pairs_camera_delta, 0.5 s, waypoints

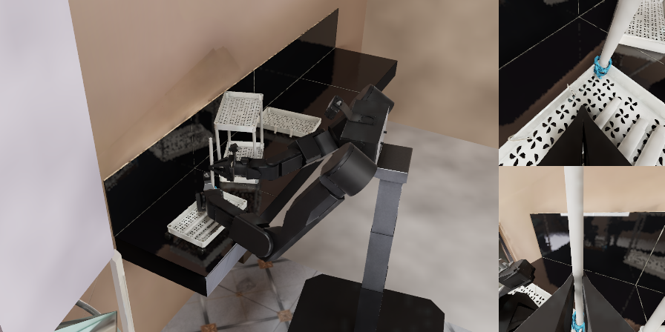R -144 3 2148, -100 -5 9, 10 -57 82, 10. L -157 143 2149, -16 19 97, 98 -12 18, 0. Base. Camera 1380, 0 -83 -56

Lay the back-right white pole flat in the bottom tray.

R: position x=-8 y=-18 z=-14 rotation rx=-0.1 ry=-4.4 rz=-0.3 grip=-10 | L: position x=+10 y=+28 z=+6 rotation rx=-2.7 ry=+0.9 rz=-2.1 | base forward=+0 left=+0 turn_left=+0.0
